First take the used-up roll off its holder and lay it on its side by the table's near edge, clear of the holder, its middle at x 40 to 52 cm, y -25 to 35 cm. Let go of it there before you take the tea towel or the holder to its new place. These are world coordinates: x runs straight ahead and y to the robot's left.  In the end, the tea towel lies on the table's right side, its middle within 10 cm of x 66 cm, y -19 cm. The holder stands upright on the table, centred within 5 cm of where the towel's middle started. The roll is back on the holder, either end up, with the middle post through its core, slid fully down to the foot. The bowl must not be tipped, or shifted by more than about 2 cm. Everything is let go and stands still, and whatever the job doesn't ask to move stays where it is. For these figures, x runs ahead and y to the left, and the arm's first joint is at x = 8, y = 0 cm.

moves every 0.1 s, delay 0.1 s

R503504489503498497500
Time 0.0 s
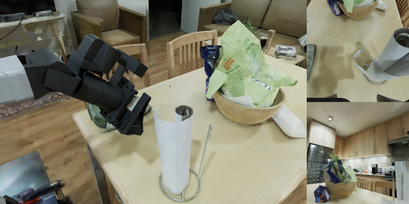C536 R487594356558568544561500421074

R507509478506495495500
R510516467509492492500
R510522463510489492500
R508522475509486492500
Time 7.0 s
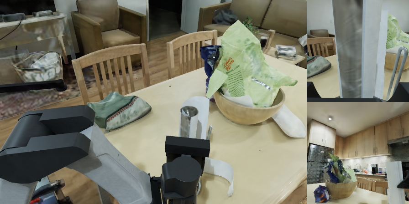C536 R523616358516499599599497484043

R503506504499501503487
R502506503499501502493
R501505502500501502493
R500505500500501501493
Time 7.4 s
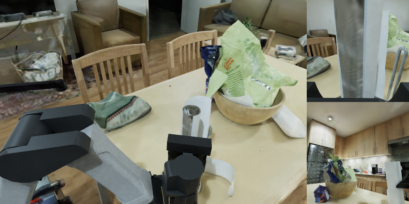C536 R524617359517500599599498483041

R500505500
R500505500
R500504500
R499504500
R499504500
R499504500
R499504500
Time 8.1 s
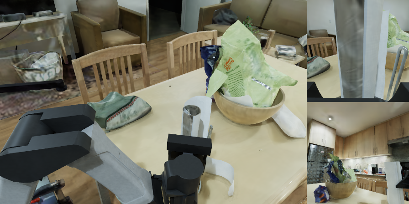C536 R524617359517500598598498483041

R499504500
R499504500
R499504500
R499504500
R499504500
R499500495
R498496490
R501494479500505501490
R502492468500510501490
R505492457500516502490
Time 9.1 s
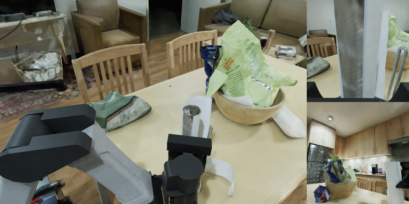C536 R524617359518499598598498482041

R508492447500521502490
R510492444500523501490
R510492447500524501490
R509492449500523500490
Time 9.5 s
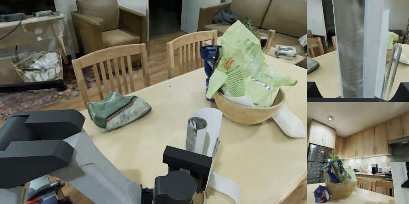C536 R526617346536500593593500464041

R509491449500524500490
R510491447501524500490
R510491446501525500490
R508485452501522500490
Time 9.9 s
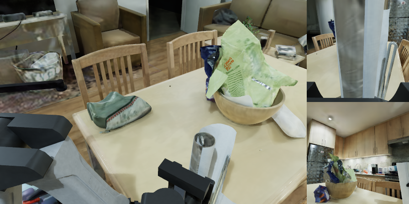C536 R530617333556500583583500444041

R506479458501520500490
R501467474500514499490
R498457486500508499490
R496439494500504497490
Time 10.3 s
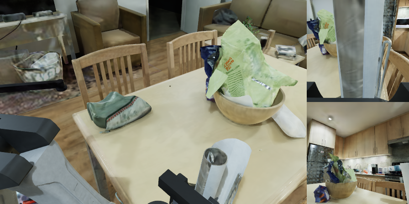C536 R532616323570503571571502430041

R495425497500501495490
R497412498500500494490
R498426497500500493490
R495426498500500495490
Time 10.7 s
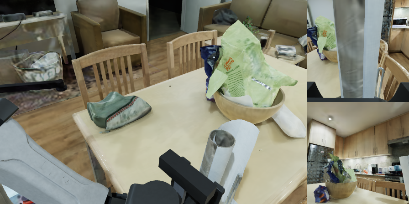C536 R532601322572503569569502428041

R492429498
R491419499
R490427498500499495490
R486423499500499494490
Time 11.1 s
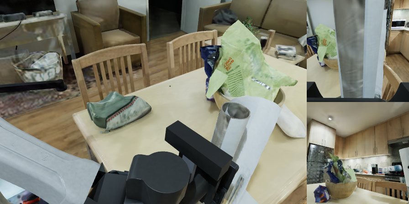C536 R534585321572503569569503427041

R484424499500499496490
R484416499501499496490
R483427499501499494490
R480425500501499494490
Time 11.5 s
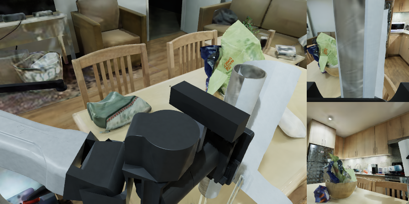C536 R535569321573503569569502427041

R478424500502498495490
R479412500502498495490
R480429499502498494490
R473453509496499494490
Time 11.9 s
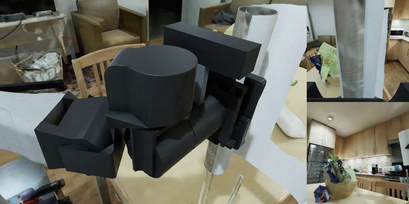C536 R534548321573498569569498427041

R466479519490499496490
R466484519489499497490
R456474526485498490490
R451465526482499483490
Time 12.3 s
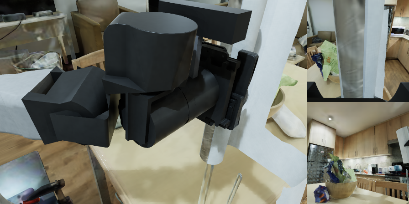C536 R532548326572506569569496428041

R453463521484500482490
R453465522482500482490
R456473520481501483490
R463479515484501486490
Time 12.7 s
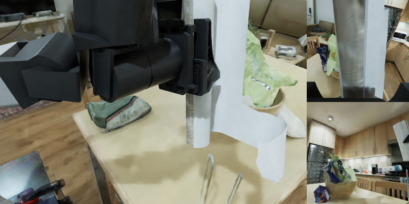C536 R522545337571511570570477432041

R460478516483501485490
R459476515482502483490
R463474509485503484490
R460474512484501483490
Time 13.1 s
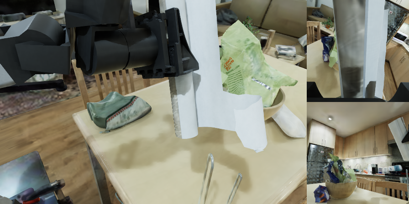C536 R515547347570520568569459440041

R462475510483503483490
R468476504487504485490
R466480507485502485490
R468483504484502484490
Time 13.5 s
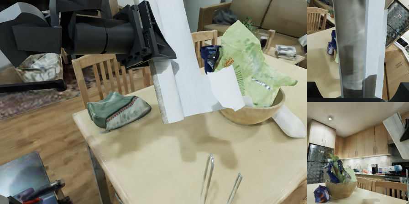C536 R506549358570527566567443452041

R474481496488503486490
R475490498487500488490
R478501496485500489490
R481502494488500491490
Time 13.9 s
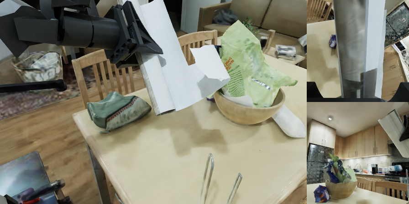C536 R500551364571532562562430465041

R482513497487497494490
R486517494487496495490
R488519495488496495490
R489524496488494497490
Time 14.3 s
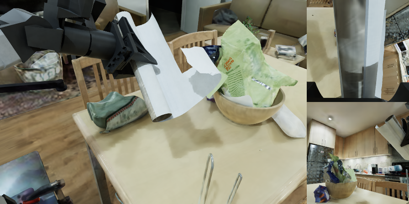C536 R497561366571542557561424480041

R491525496490493498490
R495526495491493498490
R496515496495494498490
R497513498496494498490
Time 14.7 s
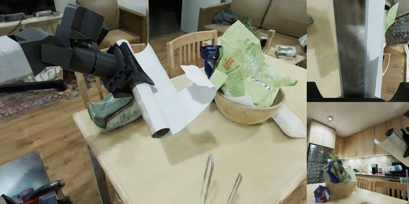C536 R496575366566554552565424497041

R500514501497493498490
R501526502495492499490
R501520503497493499490
R502519505498492499490
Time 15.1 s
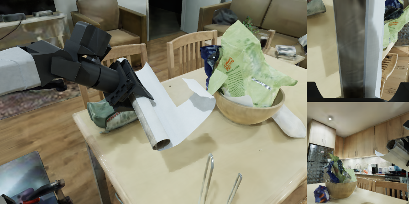C536 R495586364562562548567426509041

R504516507499492499490
R505521508498491499490
R505515507500493499490
R505518507499493500490
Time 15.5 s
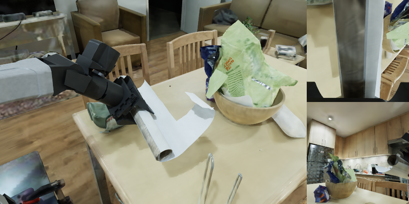C536 R495598364557570543569431521041

R505518507499492499490
R507524508498492500490
R506518507500493500490
R506519507500493500490
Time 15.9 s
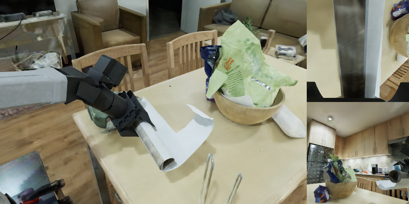C536 R496610364551577538570437533041

R507519508500493499490
R508524510499492500490
R508518509501494500490
R508518509501494500490
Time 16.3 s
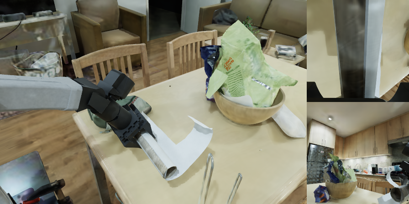C536 R496622364546583532571444543041

R509519509501494500490
R511523511500493500490
R509518509501494500490
R510513510502495501490
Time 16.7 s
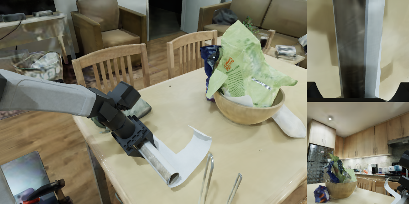C536 R497633364541588526571452552041

R512506512503497502490
R514504514504497502490
R515499516505498502490
R514493516507498501490
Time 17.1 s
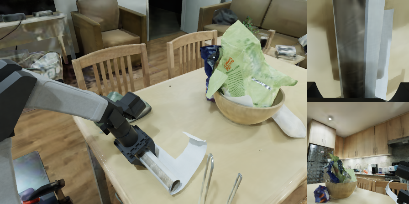C536 R497643364535592520572460557041

R512487515508498500490
R510488513508499500490
R509489512508499500490
R509491512508499500490
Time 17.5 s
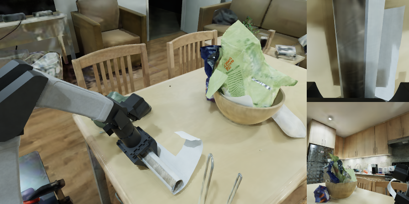C536 R499645365533592519572462559041

R510492512508499500490
R511492513509499499490
R511488514509500499490
R511486514509500498490
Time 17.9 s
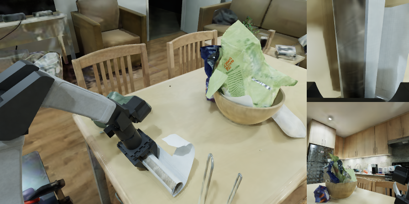C536 R499647365531593518572464559041

R511486514509499498490
R510486513509500498490
R510485513509500498490
R510485513509500498490
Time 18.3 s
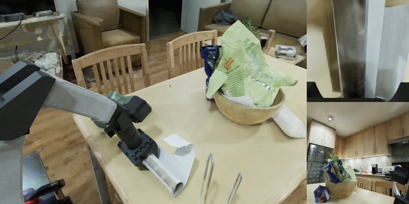C536 R499647366531593518572464559041

R510486512508500498490
R508488510507500498490
R505490507506500498490
R502493505504499498490
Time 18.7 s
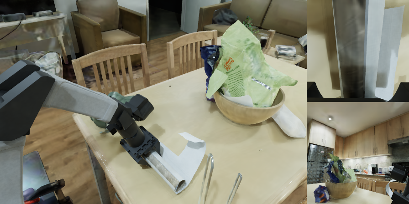C536 R501646368532592523572461557041

R501494502
R500494500
R499495498
R499496498
